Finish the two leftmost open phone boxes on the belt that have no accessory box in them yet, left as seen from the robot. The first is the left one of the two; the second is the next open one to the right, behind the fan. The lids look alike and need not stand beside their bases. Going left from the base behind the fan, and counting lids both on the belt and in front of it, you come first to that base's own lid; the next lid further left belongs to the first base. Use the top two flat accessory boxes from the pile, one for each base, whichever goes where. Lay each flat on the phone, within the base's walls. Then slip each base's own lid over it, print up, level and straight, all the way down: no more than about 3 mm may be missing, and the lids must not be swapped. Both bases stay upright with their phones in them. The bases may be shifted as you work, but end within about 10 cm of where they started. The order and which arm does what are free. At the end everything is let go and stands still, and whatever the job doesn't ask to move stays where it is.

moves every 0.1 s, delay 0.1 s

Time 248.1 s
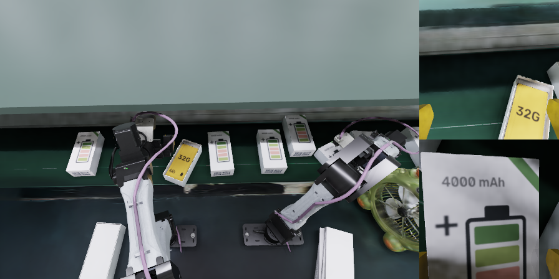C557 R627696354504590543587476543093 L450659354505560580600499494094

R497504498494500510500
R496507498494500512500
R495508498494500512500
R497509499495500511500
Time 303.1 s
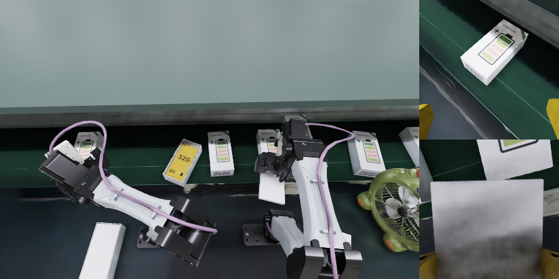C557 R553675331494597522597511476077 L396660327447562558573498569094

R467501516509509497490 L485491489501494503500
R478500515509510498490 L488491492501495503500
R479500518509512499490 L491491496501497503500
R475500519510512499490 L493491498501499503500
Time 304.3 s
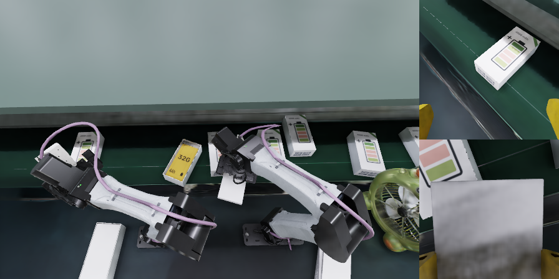C557 R523682334502597522596504471077 L392657324442559556569499573094

R455491525513508504490
R465490522513507505490
R465490522513508506490
R462490522513507506490
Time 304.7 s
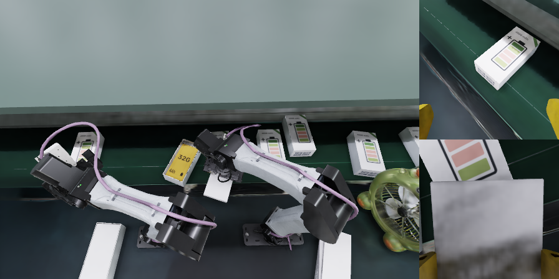C557 R512683336504597525595505468077 L392657324442559556569499573094

R453492523513507505490
R462491521512506505490
R463491520513506507490
R463492520513506508490
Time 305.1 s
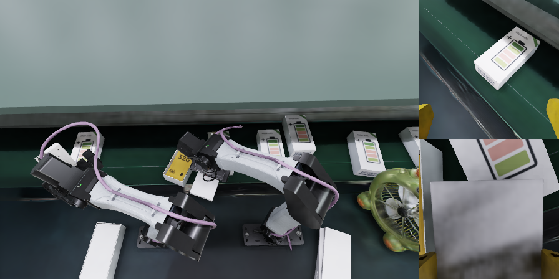C557 R501685338504596528594506466077 L392657324442559556569499573094

R460494519513505507490
R462494519512505507490
R471491518512504507490
R479491521511504506490
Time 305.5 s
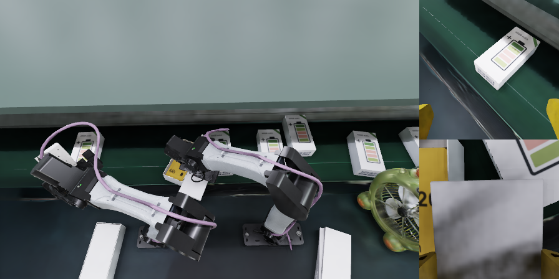C557 R492687339502595531593509465077 L392657324442559556569499572094

R484493522510504505490
R485495523509504504490
R487496522509504504490
R488494521509503504490
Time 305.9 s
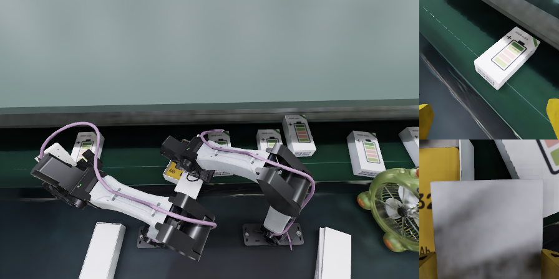C557 R488689341502595532593510464077 L392657324442559556569499572094

R488493521509503504490
R488493522509503504490
R489493523509503504490
R490492520509503504490
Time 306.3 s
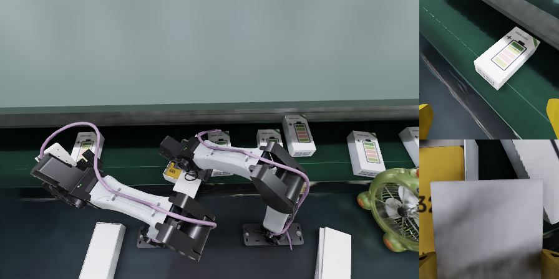C557 R487691343502595532592511463077 L392657324442559556569499572094

R492489518509503504490
R492488517509503504490
R493487517509502504490
R493487516509502504490
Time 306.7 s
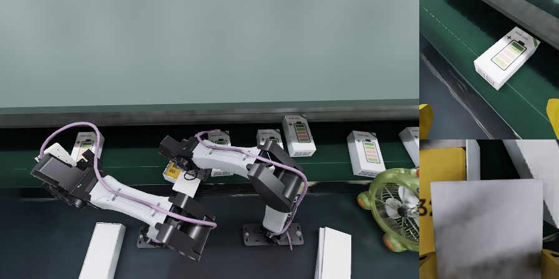C557 R486692343502595533592511463077 L392657324442559556569499572094

R493488516509502503490
R494489514508502503490
R496491510505502502490
R499495505503501501490
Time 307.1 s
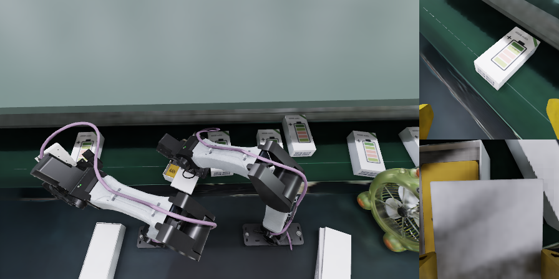C557 R485690346501593537592515463077 L392657324442559556569499572094

R500498502
hold
hold
hold
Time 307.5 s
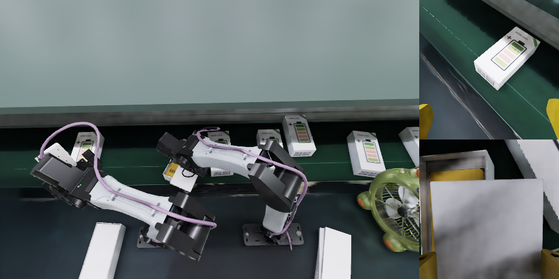C557 R484689348500591540591516462077 L392657324442559556569499572094

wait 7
R495500508501500500490
R489500518503499499490
R483500527504499499490
R480502532504499498490
R480503533505499498490
R480502533505499498490
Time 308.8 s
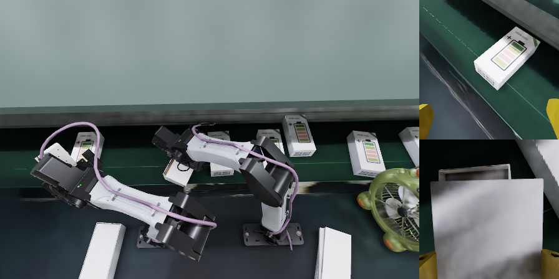C557 R480688353500591542591518462077 L392657324442559556569499572094

R483506529505499499490
R485510525504499499490
R492517516503498498490
R496521510502498497490
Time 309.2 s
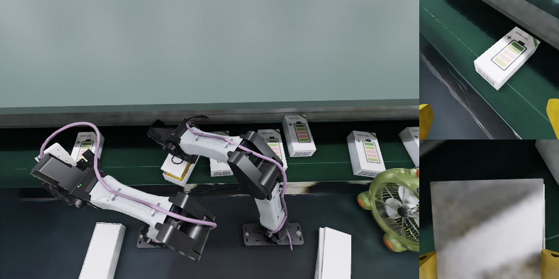C557 R475690362500589546590520462077 L392657324442559556569499572094

R501516504501498498490
R507513499501499497490
R513513495500499496490
R516509494500499496490
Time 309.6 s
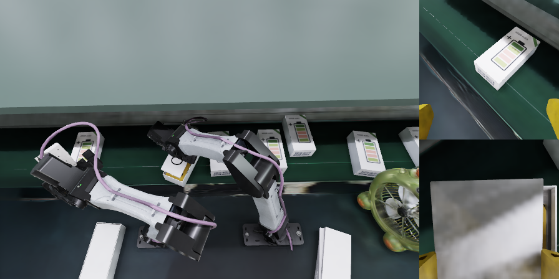C557 R474693363500589546591520463077 L392657324442559556569499572094

R517504493499500495490
R520502491499500493490
R518503492497500490490
R515504492496500488490
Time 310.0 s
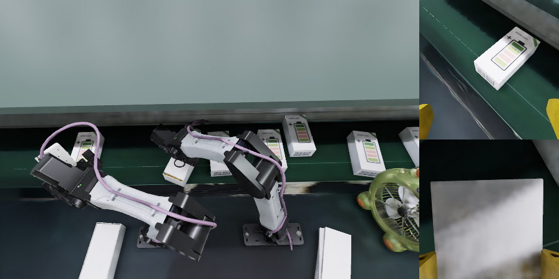C557 R477695362501589546591518462078 L392657324442559556569499572094

R514505493495500486490
R513507493494500484490
R511511495494501484490
R509513494494501485490
